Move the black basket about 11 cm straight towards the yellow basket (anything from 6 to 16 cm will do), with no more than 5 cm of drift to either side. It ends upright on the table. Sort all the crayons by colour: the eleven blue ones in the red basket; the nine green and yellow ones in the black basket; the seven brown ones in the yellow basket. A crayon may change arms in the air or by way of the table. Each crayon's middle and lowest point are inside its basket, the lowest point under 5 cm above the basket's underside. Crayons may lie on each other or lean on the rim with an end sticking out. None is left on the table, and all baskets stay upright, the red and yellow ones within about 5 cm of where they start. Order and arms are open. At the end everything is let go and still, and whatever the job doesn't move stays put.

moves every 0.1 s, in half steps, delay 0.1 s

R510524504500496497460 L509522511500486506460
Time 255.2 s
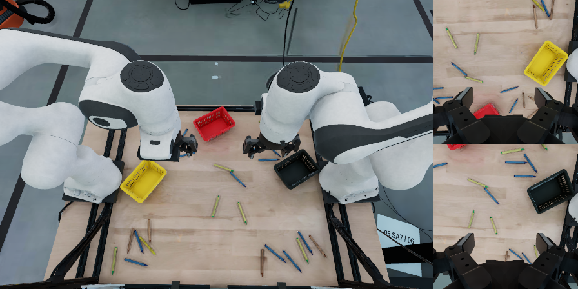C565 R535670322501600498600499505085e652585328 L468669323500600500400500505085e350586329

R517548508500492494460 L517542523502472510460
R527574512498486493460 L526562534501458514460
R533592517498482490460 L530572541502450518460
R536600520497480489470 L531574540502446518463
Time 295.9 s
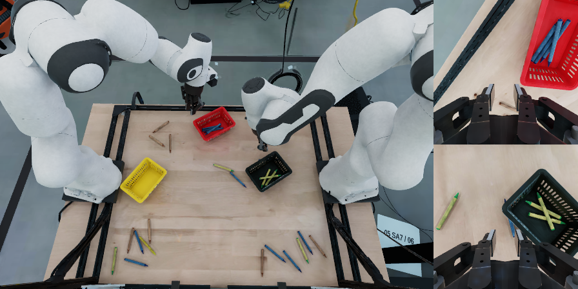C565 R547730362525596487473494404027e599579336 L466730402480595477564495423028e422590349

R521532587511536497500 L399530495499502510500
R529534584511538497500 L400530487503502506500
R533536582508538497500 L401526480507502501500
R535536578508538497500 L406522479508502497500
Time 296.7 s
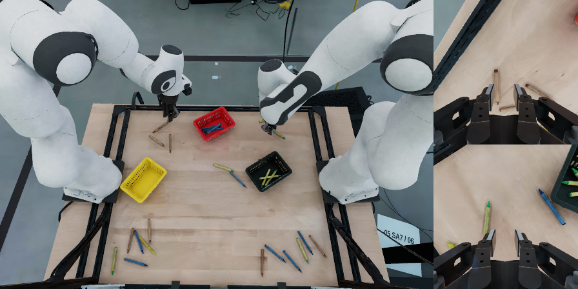C565 R558737383518597484440498420027e593582341 L440740396480596480565498424028e415586349

R529548543504516496500 L454528482508502497500
R521550530504512496500 L468530490507502498500
R514550521504506496500 L479530497
R508546512503502494500 L486530501
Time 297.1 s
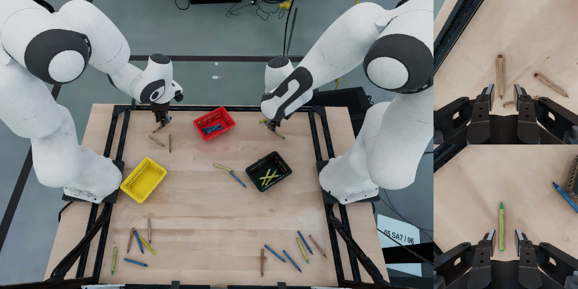C565 R563742387516597483434498425027e589584344 L434743393482597483565499424028e413585349

R503540511503500494500 L492530503
R500532511 L495528506
R500530511 L496530507
R500530511 L496530507
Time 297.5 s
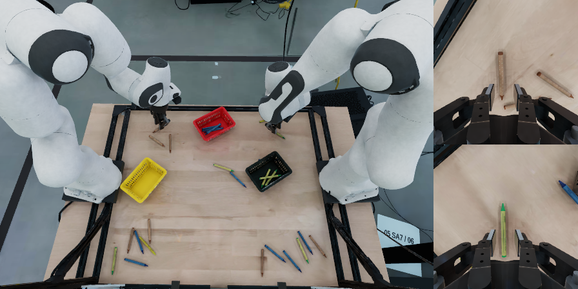C565 R563745386517597483433499425027e584586345 L433745392482597483564499424028e414586349

R500528511 L496528507
R500528511 L496526507
R500528511 L496526507
R499524510 L498522509
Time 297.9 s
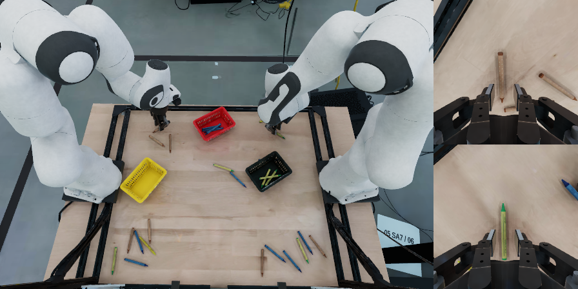C565 R564747386517597483433499426027e582587345 L433748392482597483564499424028e416587350

R499520510 L499518510
R498516511 L500514508
R498514511 L502512510
R498514511 L502512510
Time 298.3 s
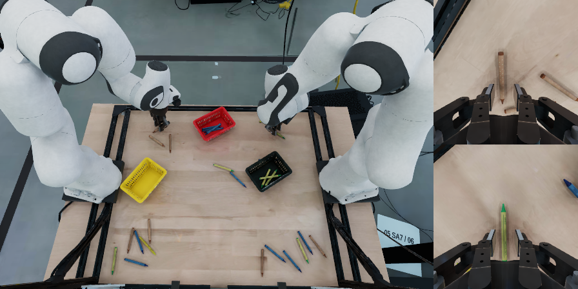C565 R564748386517597483433499425027e580588346 L432748391482597483564499424028e417588351

R499512510 L502512510
R499510507 L502512510
R500506503 L502510510
L502506507
